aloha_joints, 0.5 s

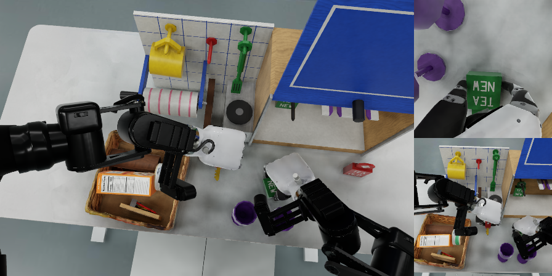R joints 34 -34 32 115 -103 39 -41, 327 -145 10, -15 7 -99, 92 39 -11, 45, tips -3 134 203, -1 182 211, -20 118 166, -41 124 160, -62 131 156. L joints -86 21 9 -83 120 -6 -23, 358 -12 65, 3 0 -100, -1 -100 0, 23, tips 13 121 201, 14 164 216, 27 115 170, 49 119 164, 70 124 158. Camera 176 0 757, 32 3 -95, 13 -99 1
[-1.507, 0.372, 0.155, -1.450, 2.086, -0.106, -0.397, 0.24, 0.013, 0.121, 0.201, 0.014, 0.164, 0.216, 0.027, 0.115, 0.170, 0.049, 0.119, 0.164, 0.070, 0.124, 0.158, 0.593, -0.594, 0.563, 2.013, -1.800, 0.679, -0.715, 0.50, -0.003, 0.134, 0.203, -0.001, 0.182, 0.211, -0.020, 0.118, 0.166, -0.041, 0.124, 0.160, -0.062, 0.131, 0.156]

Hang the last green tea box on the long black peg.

[-1.507, 0.372, 0.155, -1.450, 2.086, -0.106, -0.397, 0.00, 0.013, 0.121, 0.201, 0.014, 0.164, 0.216, 0.027, 0.115, 0.170, 0.049, 0.119, 0.164, 0.070, 0.124, 0.158, 0.641, -0.685, 0.704, 2.067, -1.657, 0.794, -0.698, 0.00, -0.003, 0.134, 0.203, -0.001, 0.182, 0.211, -0.019, 0.118, 0.166, -0.041, 0.124, 0.160, -0.062, 0.131, 0.156]
